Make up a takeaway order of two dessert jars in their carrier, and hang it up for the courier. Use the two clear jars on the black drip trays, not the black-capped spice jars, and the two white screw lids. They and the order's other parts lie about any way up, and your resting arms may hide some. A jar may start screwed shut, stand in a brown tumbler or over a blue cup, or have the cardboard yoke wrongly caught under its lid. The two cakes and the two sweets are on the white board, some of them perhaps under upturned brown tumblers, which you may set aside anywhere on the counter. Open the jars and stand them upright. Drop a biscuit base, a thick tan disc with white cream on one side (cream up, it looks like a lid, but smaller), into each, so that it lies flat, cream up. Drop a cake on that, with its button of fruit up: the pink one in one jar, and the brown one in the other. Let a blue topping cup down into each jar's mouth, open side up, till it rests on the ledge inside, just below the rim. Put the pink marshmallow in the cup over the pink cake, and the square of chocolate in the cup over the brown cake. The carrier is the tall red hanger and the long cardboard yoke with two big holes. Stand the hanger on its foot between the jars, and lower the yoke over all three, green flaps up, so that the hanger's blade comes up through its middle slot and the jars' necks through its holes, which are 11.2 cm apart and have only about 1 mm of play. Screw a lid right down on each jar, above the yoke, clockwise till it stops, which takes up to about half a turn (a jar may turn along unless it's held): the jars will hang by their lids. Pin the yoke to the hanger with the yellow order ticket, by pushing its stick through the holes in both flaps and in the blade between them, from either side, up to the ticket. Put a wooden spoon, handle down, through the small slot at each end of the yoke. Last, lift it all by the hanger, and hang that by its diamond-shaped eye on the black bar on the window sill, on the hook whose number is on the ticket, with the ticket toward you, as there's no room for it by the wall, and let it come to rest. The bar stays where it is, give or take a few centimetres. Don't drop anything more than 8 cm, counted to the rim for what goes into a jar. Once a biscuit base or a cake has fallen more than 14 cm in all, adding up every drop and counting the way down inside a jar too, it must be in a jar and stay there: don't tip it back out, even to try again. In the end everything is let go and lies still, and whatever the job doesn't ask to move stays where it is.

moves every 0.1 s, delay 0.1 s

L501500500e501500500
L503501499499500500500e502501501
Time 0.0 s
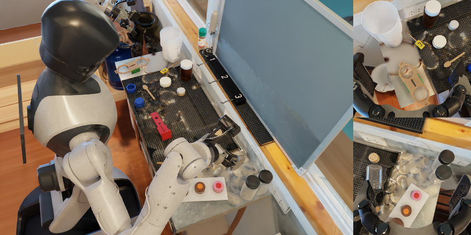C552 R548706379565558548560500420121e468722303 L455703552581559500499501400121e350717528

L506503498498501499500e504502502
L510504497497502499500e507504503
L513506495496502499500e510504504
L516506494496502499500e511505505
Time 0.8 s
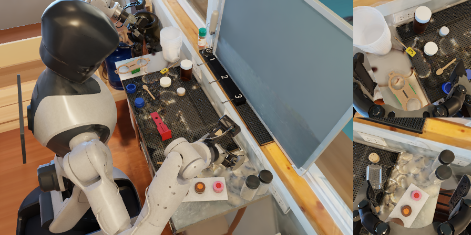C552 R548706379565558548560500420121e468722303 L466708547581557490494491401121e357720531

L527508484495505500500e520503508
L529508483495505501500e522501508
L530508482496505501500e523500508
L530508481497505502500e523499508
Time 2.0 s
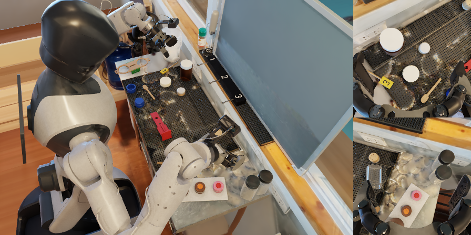C552 R548706379565558548560500420121e468722303 L498721525570564470478479405121e384715540

L516510494505500505500e517483505
L514509497506500505500e515483504
L512510501506499505500e513483504
L511509504506498504500e511483503
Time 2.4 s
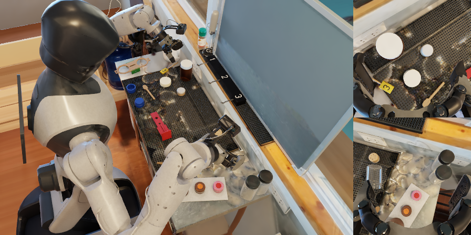C552 R548706379565558548560500420121e468722303 L505726523565571474479484404121e390709542

L509508507506498504500e509483503
L507507509506498504500e508483502
L506507512506497503500e506484502
L504506513506497503500e505486501
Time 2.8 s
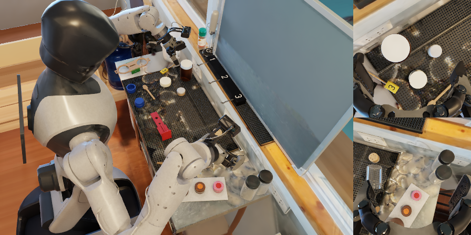C552 R548706379565558548560500420121e468722303 L508730525561577482482491402121e394702543

L503505513506497503500e504487501
L502503512505498502500e503488501
L501502511504498502500e502490501
L501501511503498502500e502493500
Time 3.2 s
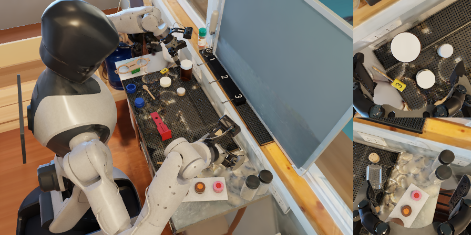C552 R548706379565558548560500420121e468722303 L509733530558580489486497401121e395697543

L501501508503498501500e501495500
L501501504e500497500
Le500498500
hold
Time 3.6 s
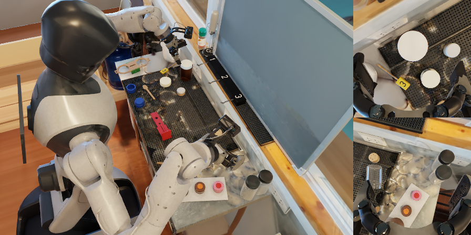C552 R548706379565558548560500420121e468722303 L509733532557582493488500401121e396695544

hold
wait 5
R495506512498496501491
R489512523497491502491
R486514529496489503486e503481494
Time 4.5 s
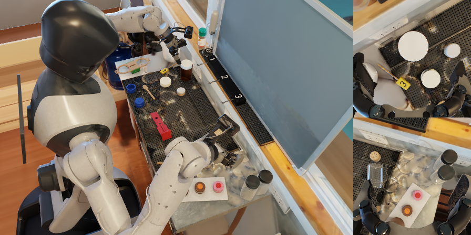C552 R546708382563560550563499422116e469721303 L509733533558581493488500401121e396695544

R487513530497489503491e504478494
R488514526495490502486
R487514528496490502490
R486514530496489503485
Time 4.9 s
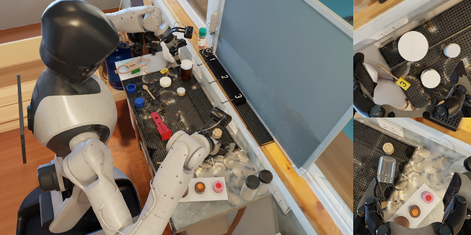C552 R541714394552565555574498433100e471716304 L509733533558581493488500401121e396695544

R485514531496488503490e516498512
R486513531497489503486e515495511
R487513529496489503490
R486513530496489503485
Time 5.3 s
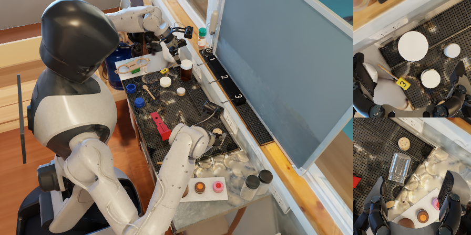C552 R535721405540571559584498446083e478717309 L509733533558581493488500401121e396695544

R485514531496489503490e517499518
R483514530495488502486e517494516
R483513528493488502490
R480513527492488502491
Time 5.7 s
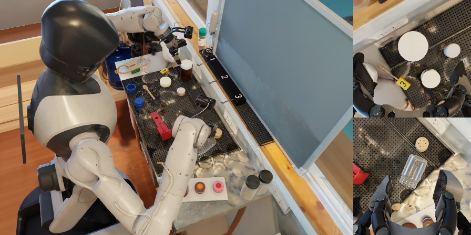C552 R528727417527577558592498460066e484717316 L509733533558581493488500401121e396695544

R478513527492488501495e518492522
R476513526490488501500e518487522
R476512523489489500500
R474512522488488500500
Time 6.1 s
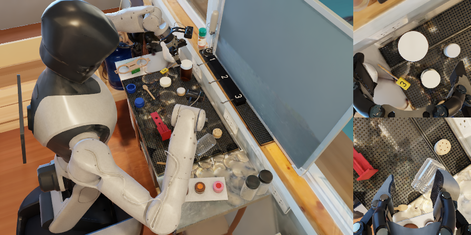C552 R519733427516584551597496476059e492714326 L509733533558581493488500401121e396695544

R473512522487488500500
R473512521487488499500
R474511519487488498500
R473512518486488499500e513462532
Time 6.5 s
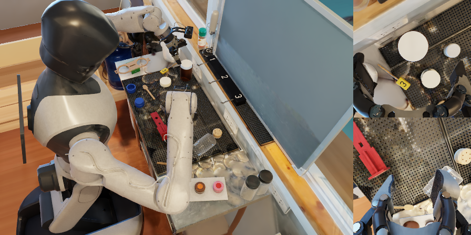C552 R508739435509592537600493493059e498707337 L509733533558581493488500401121e396695544

R473511518486488498500e511461536
R475510519486488498500
R474511520486488498500
R473512519486488498500
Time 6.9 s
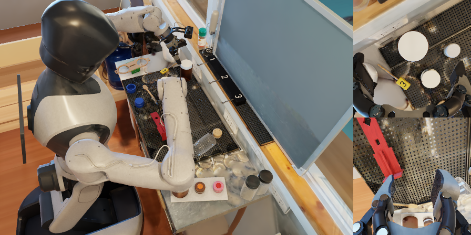C552 R497744442505598520599493511059e502694352 L509733533558581493488500401121e396695544

R472512519486488498500
R475511517487489498500e492471547
R480509514489491499500e490475541
R485507513492493499500
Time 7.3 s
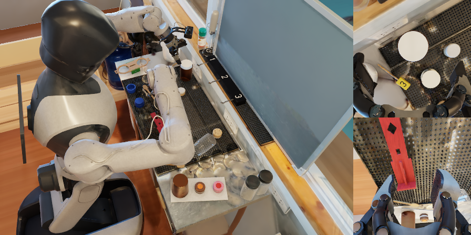C552 R486749449504600502596496528059e501684370 L509733533558581493488500401121e396695544

R492504509496496499500
R492503506496496499500
R492504504495496499500e489480518
R491504505495496499500e488476519
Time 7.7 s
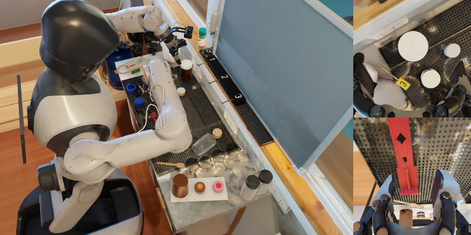C552 R482751452505600495594497534059e498680379 L509733533558581493488500401121e396695544

R496502505496497498500
R496502505498498499500
R495502504498498500500e490485511
R496502503497498500500e488480512
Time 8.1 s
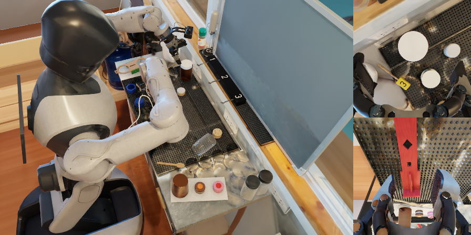C552 R479752454505599490592499538059e495675385 L509733533558581493488500401121e396695544

R499501503498498498500
R497501504498498499500
R497501503e492491508
Re494491504
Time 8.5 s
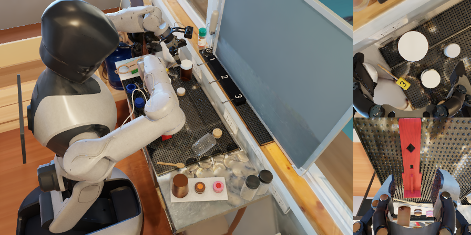C552 R478753455506599487591500541059e491670388 L509733533558581493488500401121e396695544

R502499500
hold
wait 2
R499512500
R499521499
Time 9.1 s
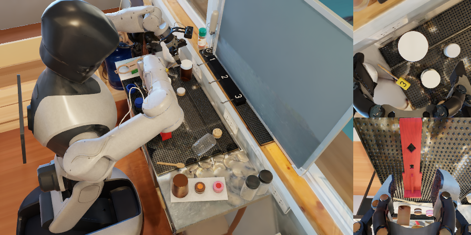C552 R478753455507599487591499541059e490668389 L509733533558581493488500401121e396695544

R498523497
R498518498e493493507
R499515498e491489508
R503511498
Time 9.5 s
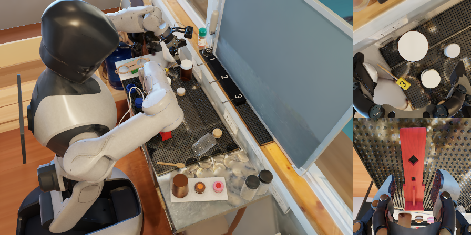C552 R477761455505599488591500541059e490669391 L509733533558581493488500401121e396695544

R501508499
R499507500
R500507500e496496504
R500507499e495495504
